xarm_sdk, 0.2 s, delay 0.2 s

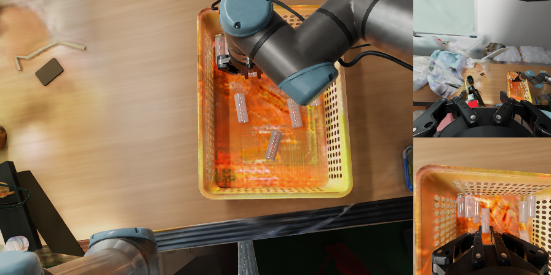R 490 105 40, 0 0 -100, -12 -99 0, 22. L 258 619 707, 47 -4 -88, 0 -100 4, 88. Camera 220 114 906, 17 12 -98, -14 -98 -15
right.set_servo_cartesian([490.5, 105.5, 39.8, -179.8, -0.1, -7.0])
right.set_gripper_position(210)
left.set_servo_cartesian([257.6, 618.6, 706.8, 177.2, -27.9, 1.3])
left.set_gripper_position(850)

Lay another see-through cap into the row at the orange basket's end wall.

right.set_servo_cartesian([496.2, 105.3, 20.8, -179.8, -0.2, -7.1])
right.set_gripper_position(0)
